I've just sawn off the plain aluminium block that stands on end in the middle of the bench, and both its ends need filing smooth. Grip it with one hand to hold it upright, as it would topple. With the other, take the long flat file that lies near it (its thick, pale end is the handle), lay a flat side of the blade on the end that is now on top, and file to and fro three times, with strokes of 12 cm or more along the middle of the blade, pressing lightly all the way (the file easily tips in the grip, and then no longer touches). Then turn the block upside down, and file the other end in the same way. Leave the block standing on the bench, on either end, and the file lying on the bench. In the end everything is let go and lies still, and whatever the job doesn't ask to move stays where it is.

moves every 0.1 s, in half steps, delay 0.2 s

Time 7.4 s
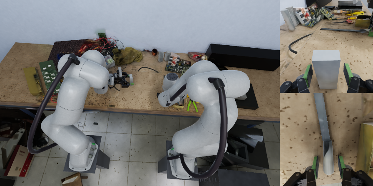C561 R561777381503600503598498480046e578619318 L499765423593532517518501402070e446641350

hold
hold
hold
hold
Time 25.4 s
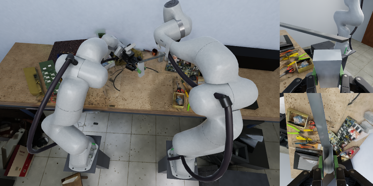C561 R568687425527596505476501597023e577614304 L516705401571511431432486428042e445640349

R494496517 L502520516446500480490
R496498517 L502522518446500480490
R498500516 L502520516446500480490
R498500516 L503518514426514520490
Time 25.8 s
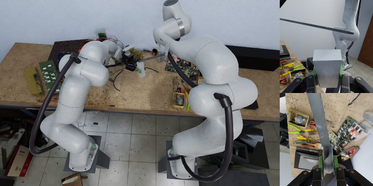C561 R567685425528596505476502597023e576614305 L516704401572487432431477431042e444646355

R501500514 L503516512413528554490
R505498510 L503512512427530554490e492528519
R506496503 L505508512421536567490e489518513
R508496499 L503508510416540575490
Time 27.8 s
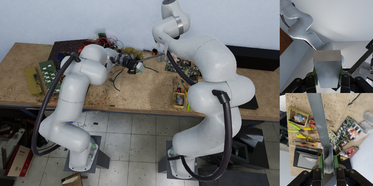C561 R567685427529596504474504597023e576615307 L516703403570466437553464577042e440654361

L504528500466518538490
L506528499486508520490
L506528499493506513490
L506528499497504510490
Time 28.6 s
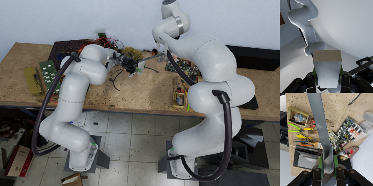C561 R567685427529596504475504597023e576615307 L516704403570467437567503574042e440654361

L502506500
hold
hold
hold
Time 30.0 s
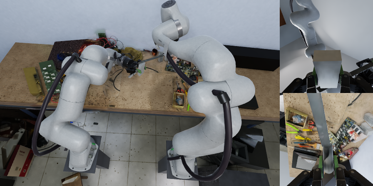C561 R567690427529595505474503596023e576615307 L516706403570469436569504573042e441655362

R497518506503500488490
R464512500503494490490
R433512497501490492490
R421512492501488494490
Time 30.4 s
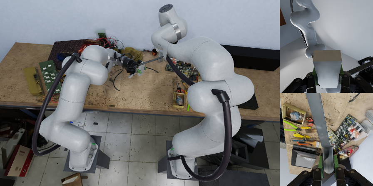C561 R568693428534594506473503596023e576615308 L516707403570469436569504573042e441656362

R408510490502484496490 L498496500
R408510486501484494490 L498496500
R414508485502484496490 L498496500
R412508483501484494490 L498496500
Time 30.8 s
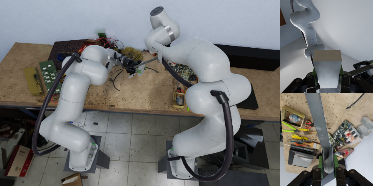C561 R559693427535593509468503595023e574615308 L516707403570469436569504572042e441656362

R409508480501482494490 L498496500
R413506479501484494490 L498496500
R411508475501484494490
R411508473501484494490
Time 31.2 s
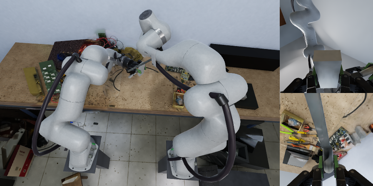C561 R544693424536592514458502591023e572615307 L516707403570469436569504572042e441656362

R421508474501484494490
R475508493501496494490
R529508511501508494490
R567508525501514494490
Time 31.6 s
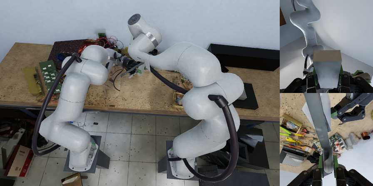C561 R533693420536592518451502587023e570615306 L516706403570469435569504572042e441656362

R592508528499518494490
R598510528499520494490
R595510526499520494490
R595510522499520494490
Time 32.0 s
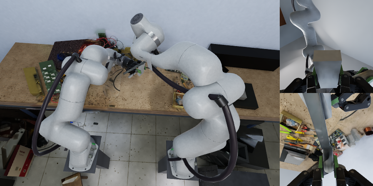C561 R540693423539591518455502589023e570615306 L516706403570469436569504572042e441655362

R593510520499520494490
R592510518499520494490
R592510516499522494490
R594508514499522494490
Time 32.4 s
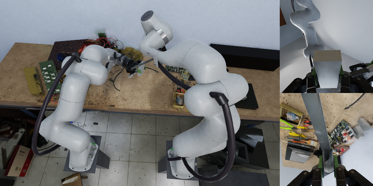C561 R554693427542590514464502593023e573615307 L516706403570469435569504572042e441655362

R588508511499520494490
R528508503499508494490
R471508495499496494490
R429508492500490496490
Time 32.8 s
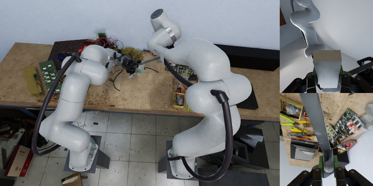C561 R568693429544589511473502596023e574615308 L516706403570469436569504572042e441655362

R404506486499484494490
R398506483499484494490
R402506482499482494490
R405506478499484494490
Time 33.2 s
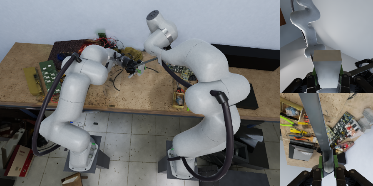C561 R560693428544589513468502595023e573615308 L516706403570469436569504572042e441655362

R409506476499484492490
R411506475499484492490
R410506471499484492490
R408506470501484492490
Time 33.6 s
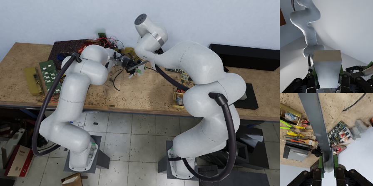C561 R545693425544588519458501591023e571615307 L516706403570469436569504573042e441655362

R414506469501484492490
R470506487501496492490
R527506507499508492490
R569506521499516492490
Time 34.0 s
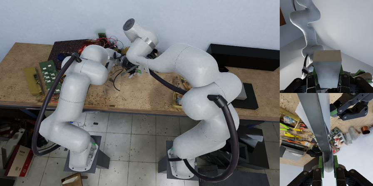C561 R532693421544587524450501587023e569615306 L516706403570469436569504573042e441655362

R592508528499520492490
R598508530499520494490
R596508528499520494490
R593508524499520494490
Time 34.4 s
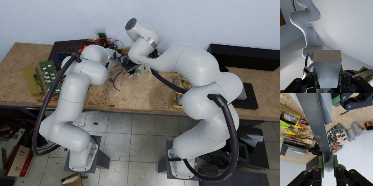C561 R540693423547586522455502589023e569615306 L516706403570469436569504573042e441655362

R593508520499520494490
R590508518499520494490
R592508514499522494490
R594508512499522494490
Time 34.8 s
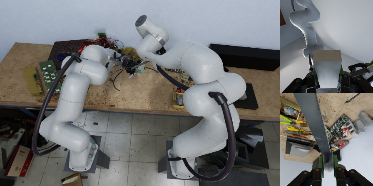C561 R554693427550585518464502593023e571615308 L516706403570469436568504573042e441655362

R590508511499520494490
R530508503499508494490
R474506497499498494490
R429506492499490494490
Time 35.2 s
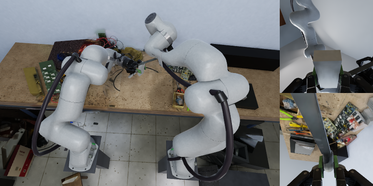C561 R568693429552584513473502596023e573615309 L516706403570469436568504573042e441655362

R404506486501484494490
R400506483501482492490
R403506480499484492490
R407506478499484492490
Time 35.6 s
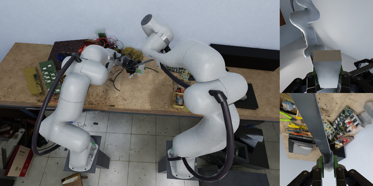C561 R560694428552584517468502595023e572616308 L516706403570469436568504573042e441655362

R409504476499484492490
R409504476499484492490
R408504472501484492490
R408506470501484492490
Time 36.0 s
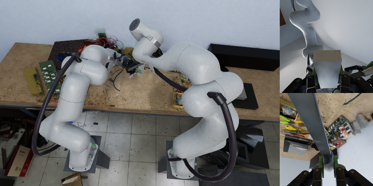C561 R545694425552583522458502591023e569616308 L516706403570469436568504573042e441655362

R414506471501484492490
R473506489501496492490
R529506507501508492490
R569506521501516492490
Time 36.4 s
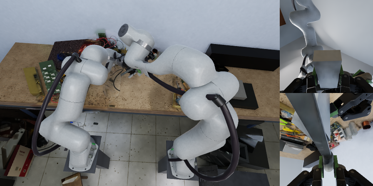C561 R532694421551581528450501587023e567616307 L516706403570469436568504573042e441655362

R592508528501520492490
R598508530499520492490
R595508526499520494490
R595508522499522494490
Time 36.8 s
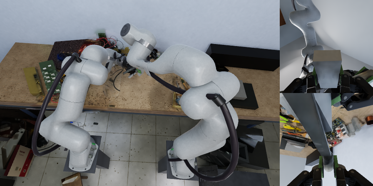C561 R540693423554580526455501589023e568616307 L516706403570469436568504573042e441655362

R594508518499522494490
R592506518499520494490
R594506514499520494490
R590506513499520494490
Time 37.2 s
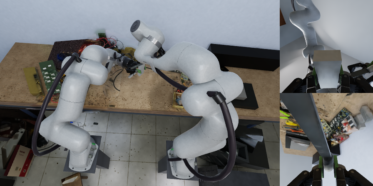C561 R555694427558579521464502593023e570616309 L516706403570469436568504573042e441655362

R581506509499518494490
R561506506499514494490
R534506502499510494490
R514506500499506494490
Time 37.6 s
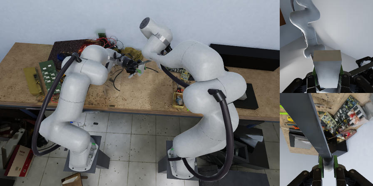C561 R568694429560578516472502596023e572616310 L516706403570469436569504573042e441655362

R492488497498504496490
R481472492496502498490
R475462491494502499490
R469456491492500501490
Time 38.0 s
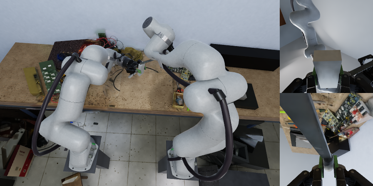C561 R571693429561578514475502597023e573616310 L516706403570469436569504573042e441655362

R471464491492500501490
R475474491490500503490
R481488490490500503490
R485496492490500505490
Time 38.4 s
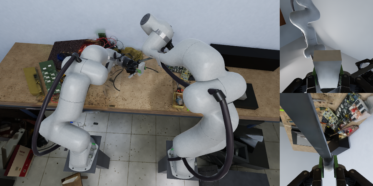C561 R569688429562577514475502597023e572616310 L516706403570469436569504573042e441655362

R485500492490500505490
R485502492490500505490
R485502492492500505490
R485502492492500505490
R487500493492500503490
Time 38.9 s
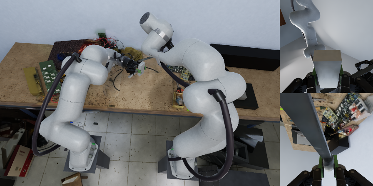C561 R568687429562577514475503597023e572616310 L516706403570469436569504573042e441655362

R490500497
R492502501
R496504504
R498506504
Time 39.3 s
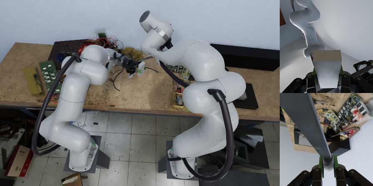C561 R567686427561578511475506597023e572616310 L516706403570469436569504573042e441655362

R500504502
hold
hold
R502496498
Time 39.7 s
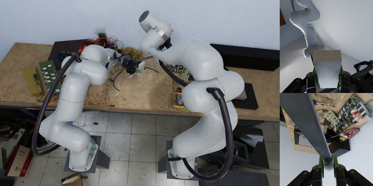C561 R566687428561579511475507596023e571617311 L516706403570469436569504573042e441655362

R502496498
hold
hold
hold
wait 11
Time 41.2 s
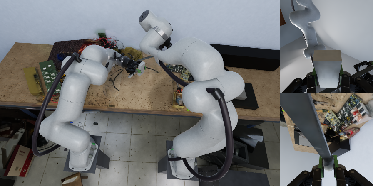C561 R566687428561579511475506597023e571616311 L516706403570469436569504573042e441655362

R517504490500504500490 L500500500533484468490
R532504482500508500490 L500500500562470441490
R533504484502508500490 L500500500562472443490
R542506479502520500490 L500500498575466430490
R545510473502530500490 L500500498584462423490
R534510478502526502490 L500500498571468434490
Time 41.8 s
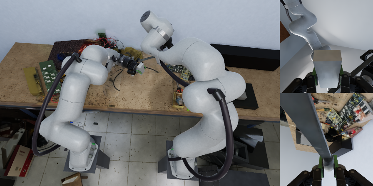C561 R569687426562578509477507597023e572616310 L516706403570469436558473577042e441655362

R534518476500532502490 L498500498579464427490
R533524474500540502490 L498500496586462420490
R526522481500532502490 L498500496571468434490
R524530483500536502490 L498502496581466427490e483498506
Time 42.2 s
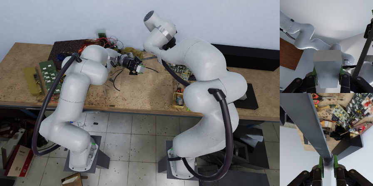C561 R575687422563577501491507599023e573616310 L516706403570469436527429565042e441655362

R522538482500542502490 L498502496586462422490e479498506
R515534488500534502490 L498502496573468434490
R513540489500538502490 L496504496581466429490
R510546485500544502490 L497504494588462424490
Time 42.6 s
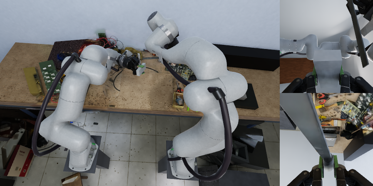C561 R580690416563577490508507599023e573616311 L517706403571468437487407533042e440655362

R505538491500536502490 L497506492574470438490
R503544490500540502490 L499506492581466431490
R499552486500544500490 L499504494588462424490
R497542492500536500490 L499504494576468438490
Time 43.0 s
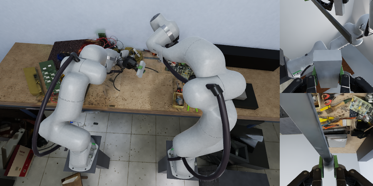C561 R582695412560577479525507597023e573618314 L516706404570467437452413492042e439655363

R493550491500538500490 L497504492583466431490
R489556487500544500490 L497504492588462424490
R489546493500536502490 L497504492574468438490
R487552491500540500490 L499504492566472445490e476490503
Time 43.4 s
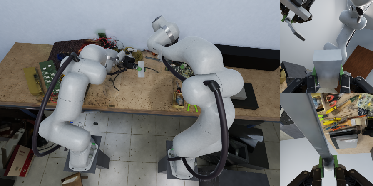C561 R582701407556576469542507591023e573619318 L516706404570467437432444453042e439656363

R485558488500544500490 L499504492561474449490e474490503
R478570480498552500490 L486510503549476469490
R474578479498556498490 L471516515535478488490
R470582479498556498490 L460528524525472509490
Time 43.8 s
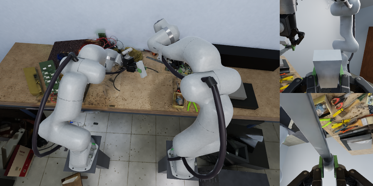C561 R580708403549576459558506581023e573621321 L517706404571467437430484430042e437655363

R466584480498556498490 L457534527522466522490
R462584480498556498490 L454542521521462530490
R459586478498558498490 L455546511522458532490
R459588478500558498490 L458550502520458534490
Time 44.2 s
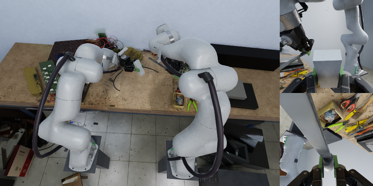C561 R575720397537576446577507563023e573624326 L512712412579475445441490420042e434654363

R460592480500556498490 L461558496520458534490
R459594478502556496490 L467564491520458534490
R457594476500556496490 L471570491520458534490
R457594474500558496490 L477572490520456534490
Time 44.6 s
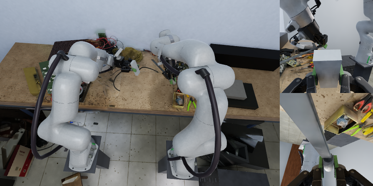C561 R569731393522575437591507540023e574627331 L506721418592493461461488409042e432645358

R457592474500558498490 L481572490520454532490
R459594474500554498490 L485574488520454532490
R459592474500550498490 L484576484518456532490
R461594474500540496490 L484578482518458532490
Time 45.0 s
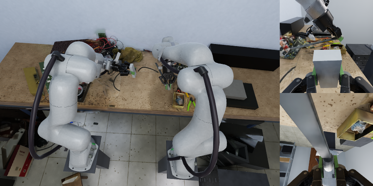C561 R562743388505574433599506514023e574630334 L503734422598512482483490402042e432638353

R459594474500532496490 L484578480518458532490
R461596476500520498490 L484578478515470525490
R461598478500514498490 L485580473512480519490
R466592482500508498490 L487572473509490511490
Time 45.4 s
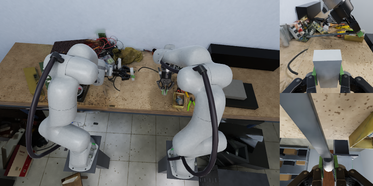C561 R557756384494574433600505497023e575632336 L501748424596528504506495400042e435635348

R470586487500506498490 L488570479509496507490
R477572492500506498490 L492564483507498505490
R484562498500506498490 L495558487506500503490
R488548499500508498490 L499542490506500503490
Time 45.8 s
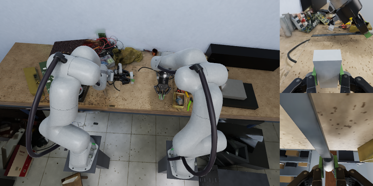C561 R553766381493574433600505495023e573635339 L500757422594532511512497401042e437636349

R490536503500508498490 L501528494508500501490
R492526503500506498490 L503516494508500501490
R492522505500506500490 L503510492508502501490
R492520505502506500490 L503506490506502501490
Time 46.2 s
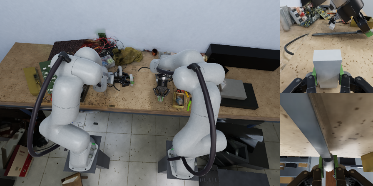C561 R552773380493574433600505495023e572638342 L499764422593534511513497401042e438639352

R493520507502506500490 L503506490506502499490
R492518505500506500521 L503506488506502499540
R492518503500506500521 L503506488506502499540
R492516503500506500521 L503504488506502499540
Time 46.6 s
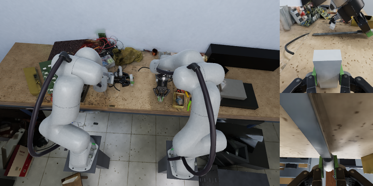C561 R552774381493574434600505495023e572638342 L499765422593534511513498401042e438640352

R492516503500506500514 L503504488506502501537
R494516503 L501506488506500501524
R496516502 L499506488504500502510
R498512500 L497506488
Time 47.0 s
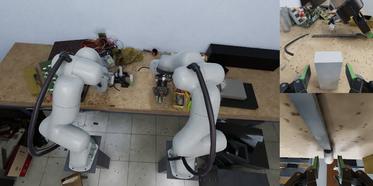C561 R551774381492574434600505493044e572638343 L500765422594533511512499401082e439640352

R500506502 L495506492
L496502496
R500498504 L496500500
R500496504
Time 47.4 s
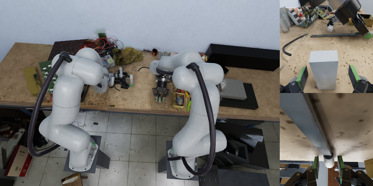C561 R551776380491574434600505492044e572639343 L500766420594533511512501401087e439640352

L498496500
L498496500
R500486500500500500509 L486490500
R502474500498500500509 L474484497
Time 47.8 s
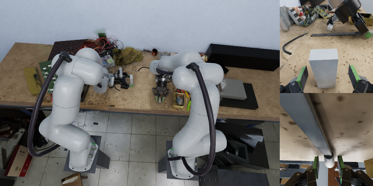C561 R551776381491575434600505492044e572639344 L500766421593534512512501401087e439640352

R502450502498500498518 L451470493
R502428504498500498510 L434456487
R504432504500500500509 L444458482
R507420509500498500509 L441444476500506498500
